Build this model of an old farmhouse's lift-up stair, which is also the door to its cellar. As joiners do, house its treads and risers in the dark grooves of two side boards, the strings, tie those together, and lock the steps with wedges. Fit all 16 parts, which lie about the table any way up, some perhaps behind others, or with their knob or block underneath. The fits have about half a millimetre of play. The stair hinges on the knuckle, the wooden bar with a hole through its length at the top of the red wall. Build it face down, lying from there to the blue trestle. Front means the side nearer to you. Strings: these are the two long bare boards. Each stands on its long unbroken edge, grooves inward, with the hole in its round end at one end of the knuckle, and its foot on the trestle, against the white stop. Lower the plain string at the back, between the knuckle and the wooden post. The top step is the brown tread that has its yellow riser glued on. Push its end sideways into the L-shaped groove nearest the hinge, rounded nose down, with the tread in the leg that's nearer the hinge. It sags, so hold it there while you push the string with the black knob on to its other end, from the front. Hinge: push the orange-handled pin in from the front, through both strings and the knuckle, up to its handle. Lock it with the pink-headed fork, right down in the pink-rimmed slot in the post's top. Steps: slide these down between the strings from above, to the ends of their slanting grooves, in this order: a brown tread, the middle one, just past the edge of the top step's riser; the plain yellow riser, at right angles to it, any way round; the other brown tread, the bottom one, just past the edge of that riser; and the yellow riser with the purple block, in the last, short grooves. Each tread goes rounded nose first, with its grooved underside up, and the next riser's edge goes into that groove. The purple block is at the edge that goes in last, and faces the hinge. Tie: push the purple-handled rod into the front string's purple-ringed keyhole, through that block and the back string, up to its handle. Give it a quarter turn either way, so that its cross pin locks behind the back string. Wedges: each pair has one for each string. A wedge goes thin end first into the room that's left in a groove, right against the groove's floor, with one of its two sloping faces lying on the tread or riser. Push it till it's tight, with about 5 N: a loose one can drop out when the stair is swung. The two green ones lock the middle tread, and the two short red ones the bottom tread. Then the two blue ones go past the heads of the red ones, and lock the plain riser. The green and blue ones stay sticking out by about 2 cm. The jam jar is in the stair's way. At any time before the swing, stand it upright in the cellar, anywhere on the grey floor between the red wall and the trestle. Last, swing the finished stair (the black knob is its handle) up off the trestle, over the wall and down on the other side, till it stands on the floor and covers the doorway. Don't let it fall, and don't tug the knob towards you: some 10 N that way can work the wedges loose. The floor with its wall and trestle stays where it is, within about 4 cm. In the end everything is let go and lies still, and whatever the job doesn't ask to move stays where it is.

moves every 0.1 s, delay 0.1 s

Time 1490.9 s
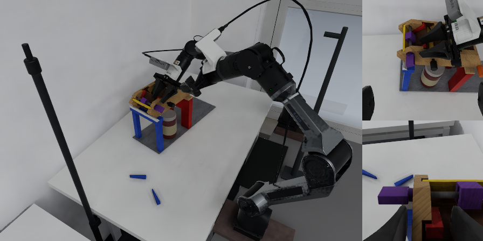C539 R480639444447558437422497563036 L511601410445557561562480576088

R496499496
R498498497
R499497498
R499497499
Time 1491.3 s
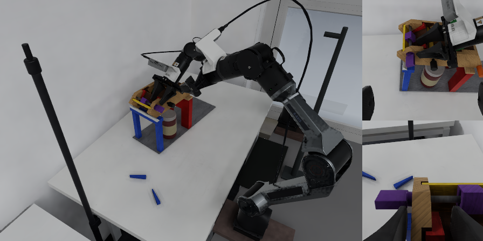C539 R479640443447558438422497563036 L511601410445557561562480576088

R499497499
R500497499
R500497499
R500497499
R500497498
R500497498
R500497498
R500497499
R500497499
R500497499
R500497499
R500497499
R500497499
R500497499
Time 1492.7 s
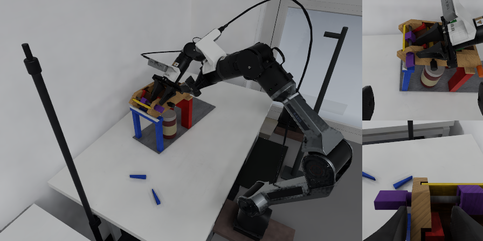C539 R479640443447558438422497563036 L511601410445557561562480576088

R500497499
R500497500
R499497500
R499497500
R499496500
R499496500
R500496500
R500498500
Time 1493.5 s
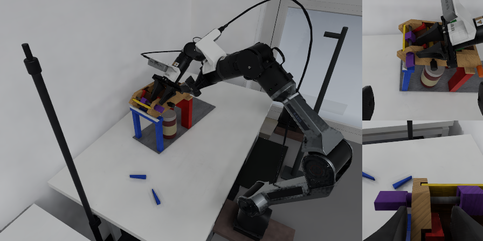C539 R479640443447558438423497563036 L511601410445557561562480576088

hold
R500497500
R500497500
R500497500
R500497500501500501481
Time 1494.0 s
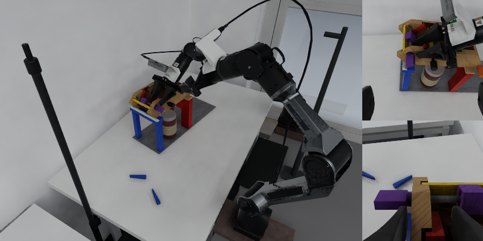C539 R479641443447558438423497563036 L511601410445557561562480576088

R499497500500500502481
R500497500500500501490
R499497500501500502494
R499497500500500502494
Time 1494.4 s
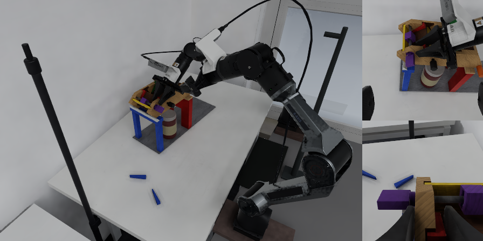C539 R479640442448558438422497563023 L511601410445557561562480576088

R498497500500500502495
R498497500500500502505
R498497500
R498497500
